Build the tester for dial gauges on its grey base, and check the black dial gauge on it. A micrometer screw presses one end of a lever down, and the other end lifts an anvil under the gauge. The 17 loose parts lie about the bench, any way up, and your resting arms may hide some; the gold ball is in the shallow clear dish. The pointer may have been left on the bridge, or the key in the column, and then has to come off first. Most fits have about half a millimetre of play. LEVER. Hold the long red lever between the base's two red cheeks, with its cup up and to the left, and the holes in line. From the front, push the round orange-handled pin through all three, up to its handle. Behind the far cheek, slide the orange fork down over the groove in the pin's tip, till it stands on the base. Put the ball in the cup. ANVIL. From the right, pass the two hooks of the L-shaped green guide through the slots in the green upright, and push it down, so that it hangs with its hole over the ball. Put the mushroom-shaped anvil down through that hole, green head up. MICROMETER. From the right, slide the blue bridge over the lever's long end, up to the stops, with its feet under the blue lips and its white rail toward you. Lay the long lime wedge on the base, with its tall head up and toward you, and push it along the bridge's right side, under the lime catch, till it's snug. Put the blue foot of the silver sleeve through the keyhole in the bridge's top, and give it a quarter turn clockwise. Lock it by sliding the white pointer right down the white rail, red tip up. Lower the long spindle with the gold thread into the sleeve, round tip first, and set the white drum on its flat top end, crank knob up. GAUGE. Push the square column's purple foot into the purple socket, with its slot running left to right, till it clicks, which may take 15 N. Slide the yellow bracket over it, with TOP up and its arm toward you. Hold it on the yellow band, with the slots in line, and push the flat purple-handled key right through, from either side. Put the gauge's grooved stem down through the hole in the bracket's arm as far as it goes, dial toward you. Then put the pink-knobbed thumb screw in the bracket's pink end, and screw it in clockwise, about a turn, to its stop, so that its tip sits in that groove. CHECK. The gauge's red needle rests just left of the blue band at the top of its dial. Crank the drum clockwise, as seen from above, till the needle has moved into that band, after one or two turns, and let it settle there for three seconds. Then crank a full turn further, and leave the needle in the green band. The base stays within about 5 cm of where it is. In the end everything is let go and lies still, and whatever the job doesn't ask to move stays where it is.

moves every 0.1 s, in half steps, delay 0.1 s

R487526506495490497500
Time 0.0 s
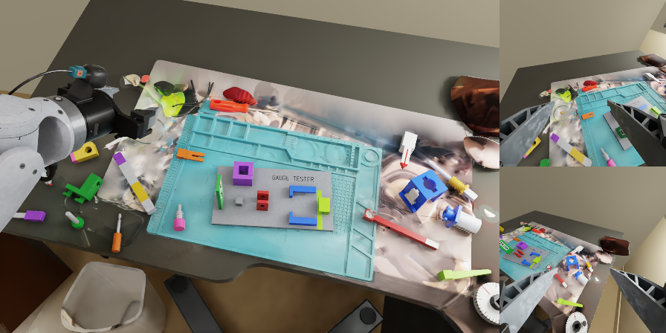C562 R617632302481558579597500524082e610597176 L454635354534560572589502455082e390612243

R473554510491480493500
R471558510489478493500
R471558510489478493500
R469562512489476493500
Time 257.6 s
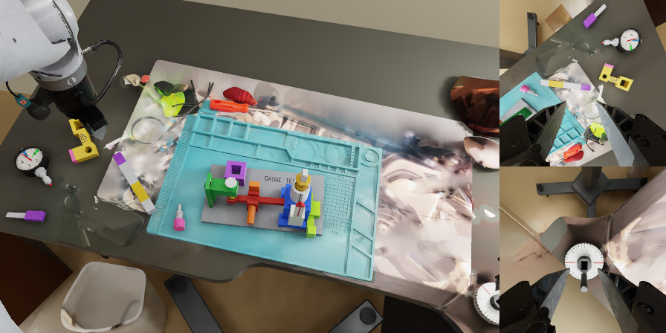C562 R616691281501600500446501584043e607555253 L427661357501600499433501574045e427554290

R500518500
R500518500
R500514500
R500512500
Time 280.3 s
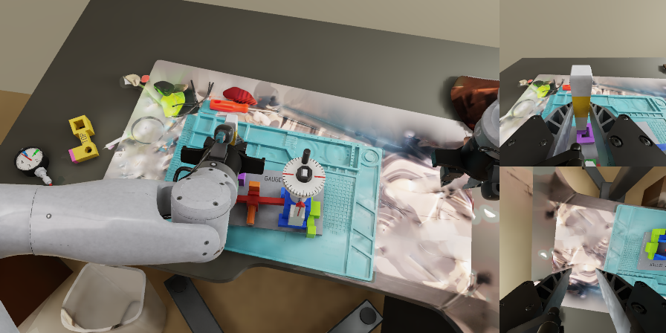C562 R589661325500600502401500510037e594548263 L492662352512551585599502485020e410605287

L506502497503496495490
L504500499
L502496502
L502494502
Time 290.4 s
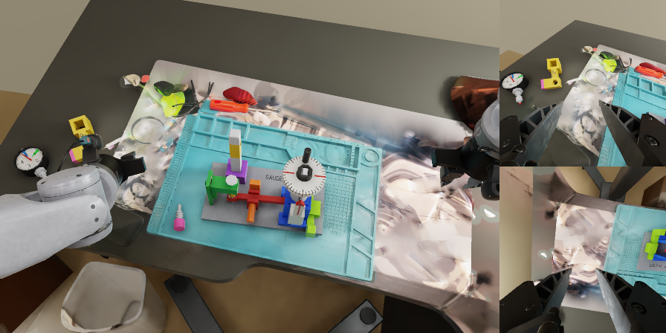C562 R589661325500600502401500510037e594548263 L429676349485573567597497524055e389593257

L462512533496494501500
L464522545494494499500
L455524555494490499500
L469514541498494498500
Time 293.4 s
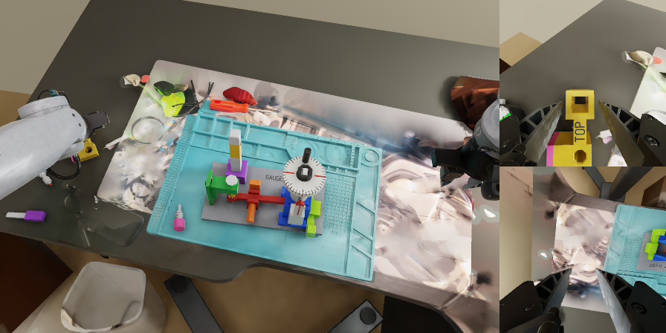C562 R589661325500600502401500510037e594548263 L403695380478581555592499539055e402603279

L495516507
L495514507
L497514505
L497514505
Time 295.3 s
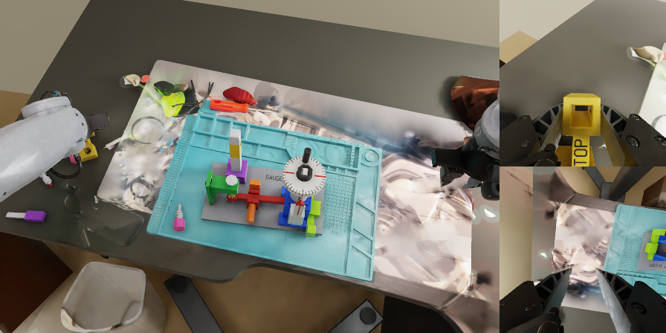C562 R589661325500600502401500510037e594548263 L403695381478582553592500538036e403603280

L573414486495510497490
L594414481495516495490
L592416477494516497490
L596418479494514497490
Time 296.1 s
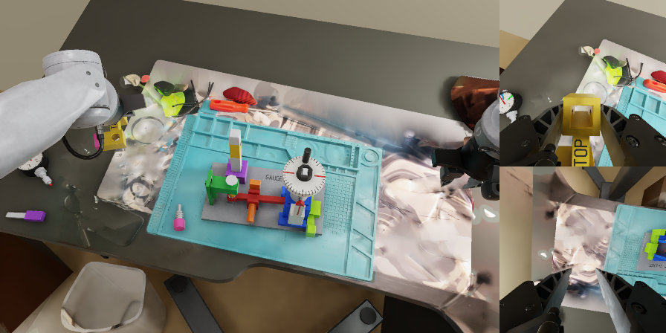C562 R589661325500600502401500510037e594548263 L434669370488589545598502522036e399594278

L548468493498508498490
L548468493498508498490
L556466484496508499490
L571460484497512496490
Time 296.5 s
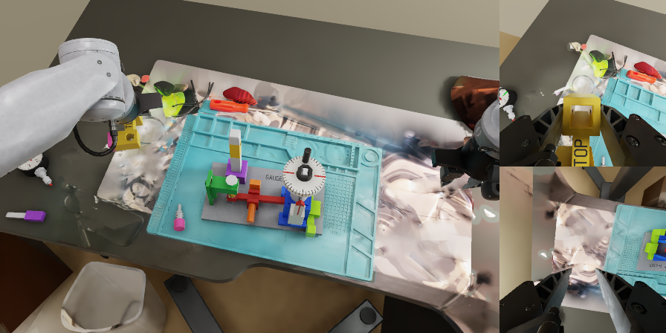C562 R589661325500600502401500510037e594548263 L445664366491591541599502516036e401593280

L549470491500508498490
L547470491498508498490
L559466486496508499490
L572458484495512497490
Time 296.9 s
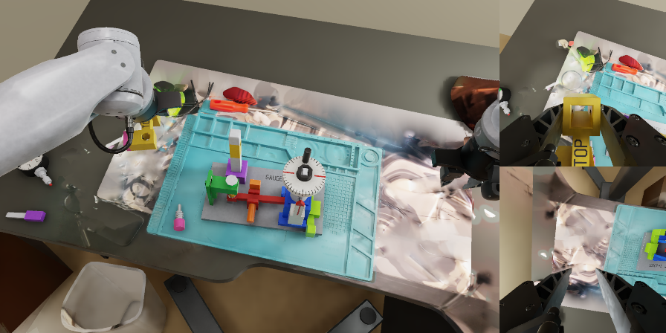C562 R589661325500600502401500510037e594548263 L455660363494592539599502511036e403591283

L549470491498508498490
L547474491498508498490
L560474484496510499490
L574470482495512497490
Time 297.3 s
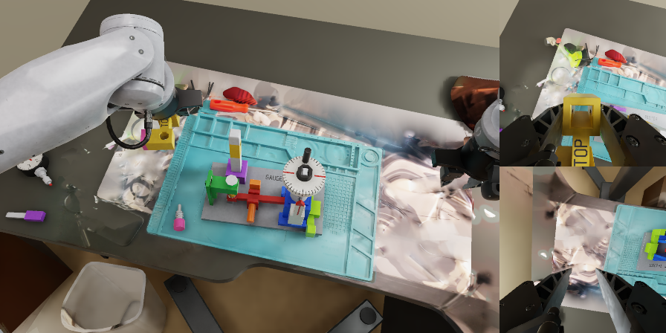C562 R589661325500600502401500510037e594548263 L465655359497594535600501504036e407590287

L551476491498508498490
L551480489498508498490
L562482483495510497490
L570482482495510497490e534472526
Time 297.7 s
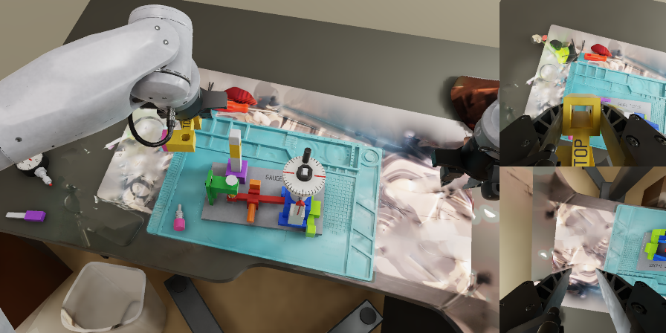C562 R589661325500600502401500510037e594548263 L477653355501595531600500498036e412588291

L551484489498508498490e527468521
L537492493498506500490
L533498493498504500490
L531502494498504500490
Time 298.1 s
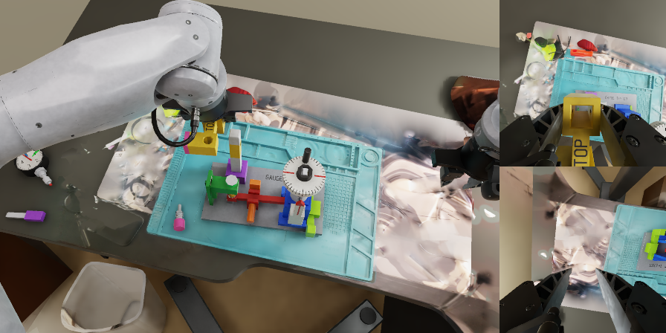C562 R589661325500600502401500510037e594548263 L486652353503596528600499493036e416585295

L525502494498504498490
L520502495
L518500496498502498490e511482505
L518498496e511478505
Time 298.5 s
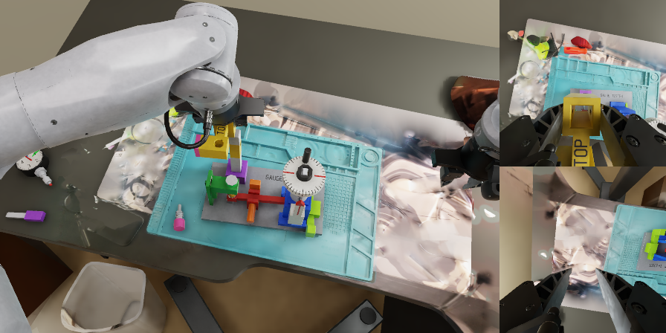C562 R589661325500600502401500510037e594548263 L490653351504596526600498491036e419584296

L512496500500502500490
L514498498
L516498498500504500490
L512498498
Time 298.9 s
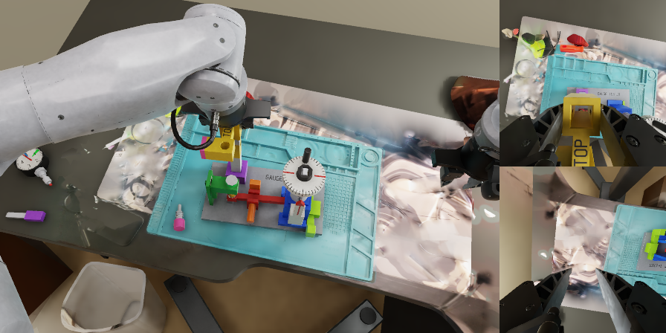C562 R589661325500600502401500510037e594548263 L493653351504597526599499489036e421583297

L504498499
hold
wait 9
L500502502498500500490
L500506502496500503490
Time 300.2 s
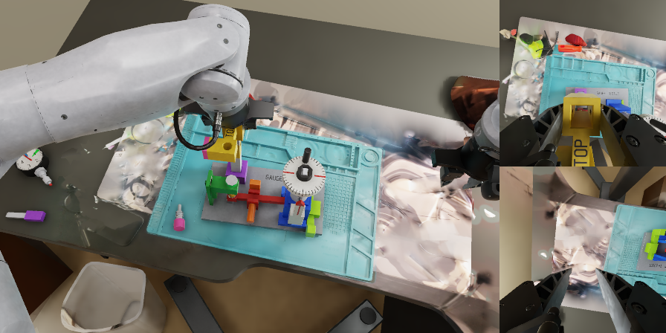C562 R589661325500600502401500510037e594548263 L493653351504597525599498489036e422583298

L500512502
L498516500
L498518500
L498516500
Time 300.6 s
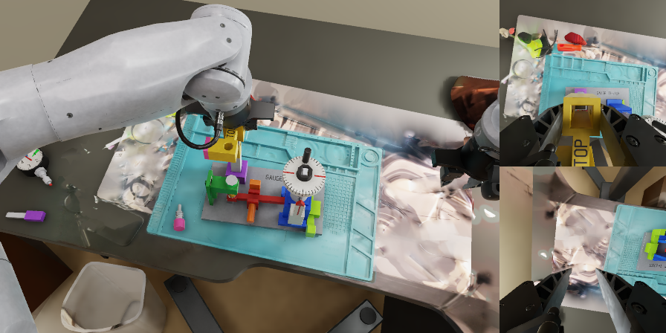C562 R589661325500600502401500510037e594548263 L493655351504597524599499489036e422583298

L498518498
L498518498e502494502
L500500500
L500500500500500500490
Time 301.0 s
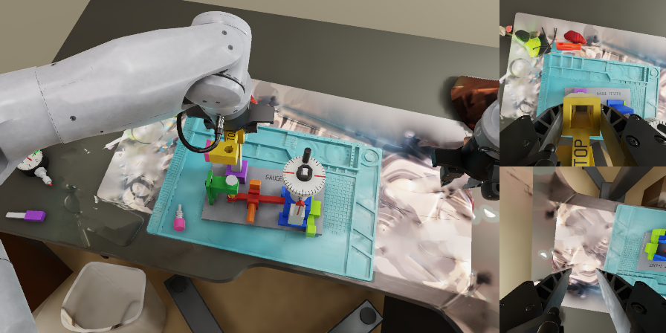C562 R589661325500600502401500510037e594548263 L493657351504597524599499489036e423583298

hold
L500506500
hold
hold
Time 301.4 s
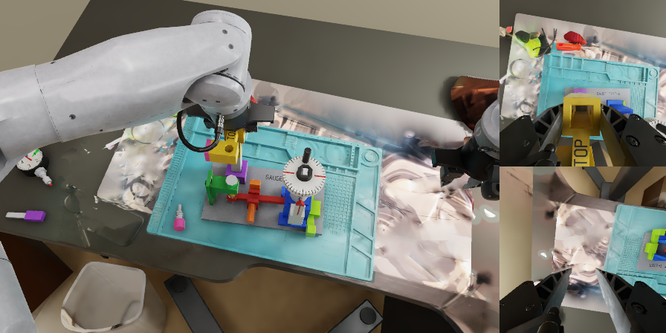C562 R589661325500600502401500510037e594548263 L494656351504597525599498489036e423582298

L498500498
L498498498500498502490
hold
hold
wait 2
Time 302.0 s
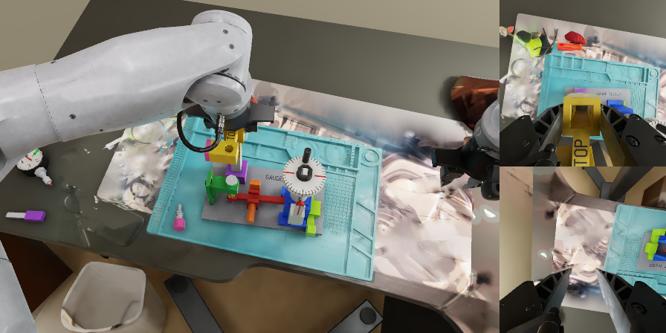C562 R589661325500600502401500510037e594548263 L493656351503597525599499489036e423582298

L500506500
L500512500
L500514500
L498514500
L498514500
L498514500
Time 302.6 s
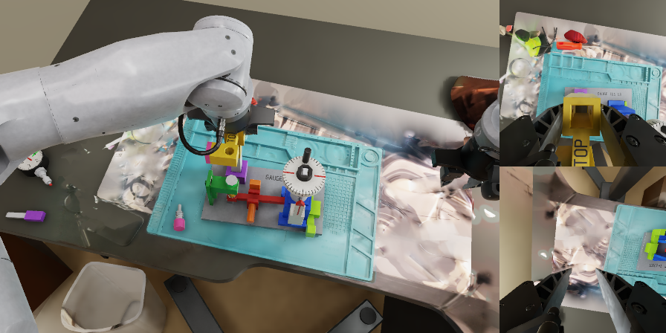C562 R589661325500600502401500510037e594548263 L493658351503597525599499489036e423583299

L498516500
L498516500
L498516500
L500514500
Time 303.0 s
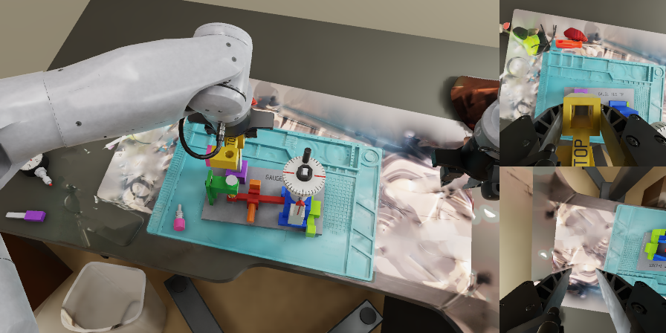C562 R589661325500600502401500510037e594548263 L493661351503597525599499489036e423584299

L500516500
L498514500
L498516500
L498516500
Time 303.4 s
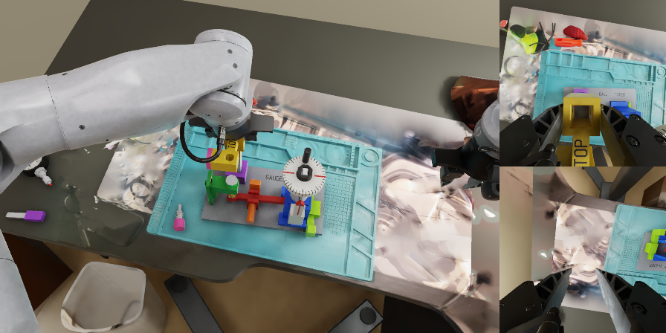C562 R589661325500600502401500510037e594548263 L493663351503597525599499489036e423585299

L498516500
L500514500
L500516500
L498516500
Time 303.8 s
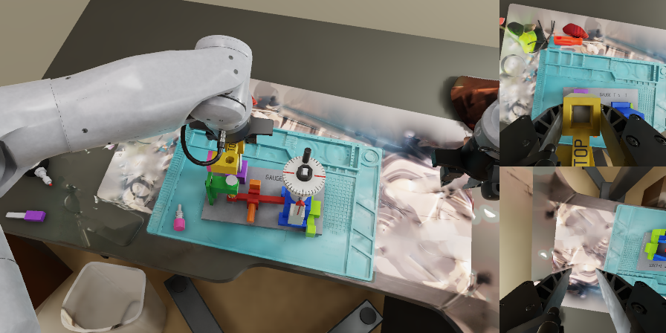C562 R589661325500600502401500510037e594548263 L493666351503597525599499489036e423586299

L498516498
L498516500
L498516500
L498516500
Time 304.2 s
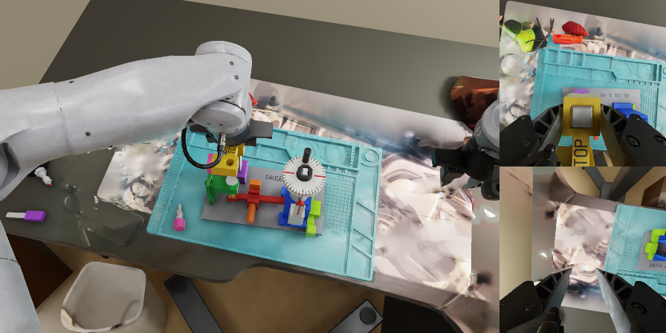C562 R589661325500600502401500510037e594548263 L493668351503597525599499489036e424587299

L500516500
L500516500
L500516500
L498516500
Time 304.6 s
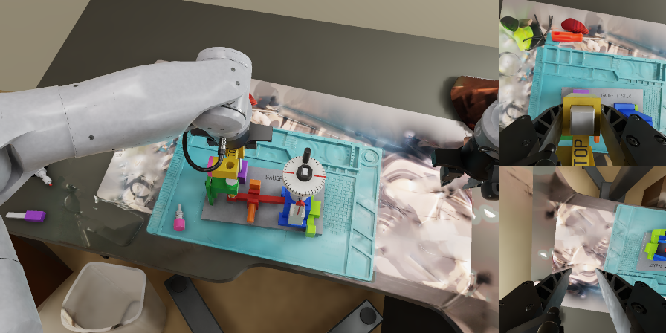C562 R589661325500600502401500510037e594548263 L493671351503597525599499489036e424588299

L498514498
L498514498
L498516500
L498516500
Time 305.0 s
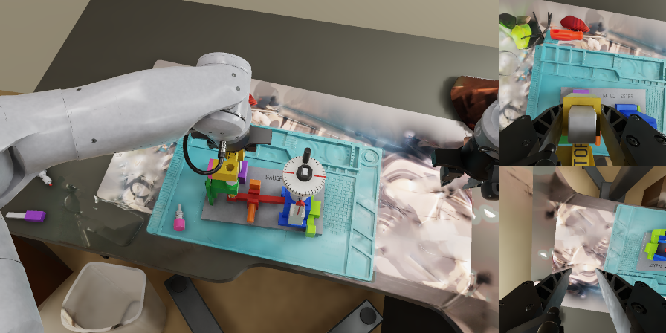C562 R589661325500600502401500510037e594548263 L493673351503597525599499489036e424589299

L498516500
L500516500
L498516500
L498516500
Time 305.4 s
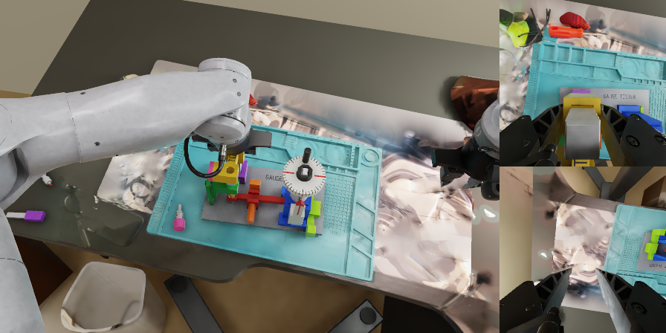C562 R589661325500600502401500510037e594548263 L493676351503597525599499489036e424590300

L498516500
L498516500
L498510498
L500500500
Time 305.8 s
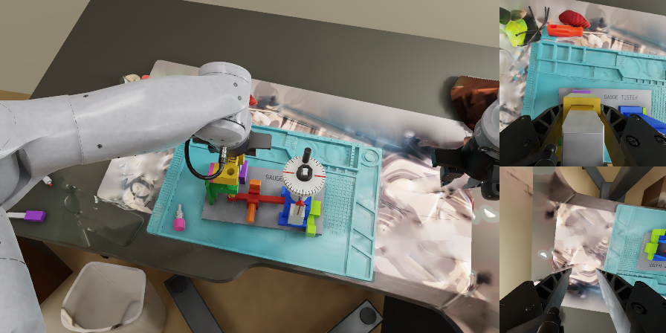C562 R589661325500600502401500510037e594548263 L493677351504597525599499489036e425591300

hold
hold
hold
hold
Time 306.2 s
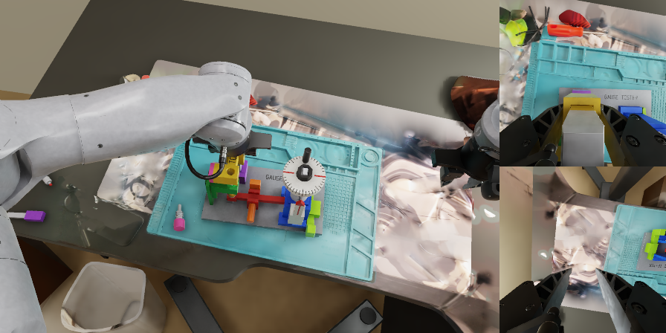C562 R589661325500600502401500510037e594548263 L493677351503597525599499489036e425591300

L500502500500500500514
L500500500500500500512
L500500500500500500510
hold
hold
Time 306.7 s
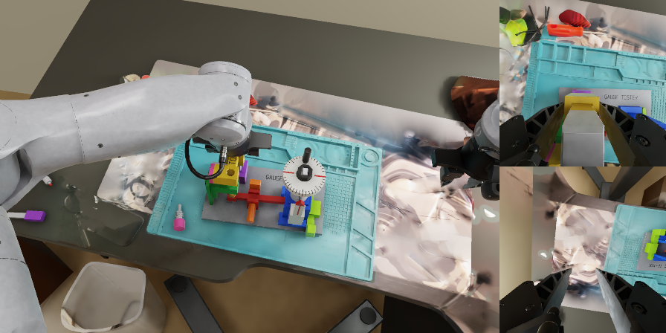C562 R589661325500600502401500510037e593548263 L493677351503597525599499489046e425591300

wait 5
R476482505 L499486496
R453466509 L499472494
R439454512 L499462494
R457466510 L499470496
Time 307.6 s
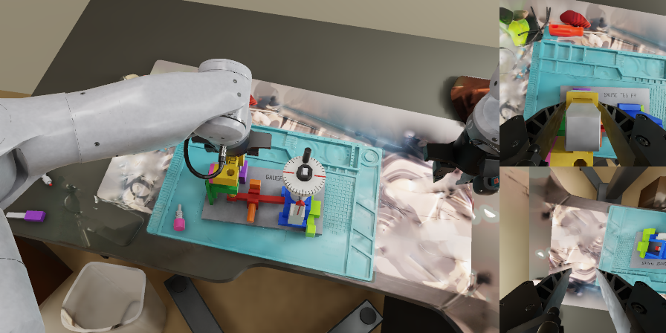C562 R582656326500600502401500511037e589545263 L493673350503597524599500489046e424589299

R443456514 L499450490
R419440515500502500500 L498424482
R414444520500498500506e420462507 L502416488
R428462518502498498506e429474510 L501430490
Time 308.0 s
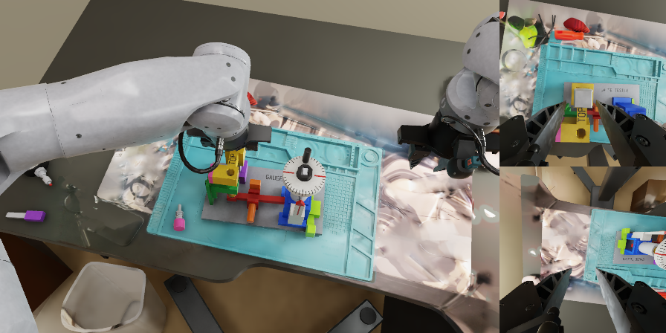C562 R568646328498600501401498512039e579539264 L492662347503597524599500490047e421585298

R433474515 L498440488
R455482510 L499458494
R453492512500498498505 L484468498
R439496512500500498505 L464474499
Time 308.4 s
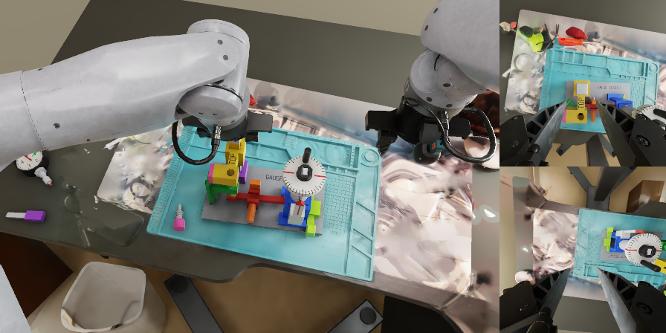C562 R557643331499600502401499513044e568536266 L491654345503597524599500489047e418581295

R425500514 L454470502
R447500511e476508513 L468478500
R449500511e480510515 L458492506
R435500513 L443506508e463496469
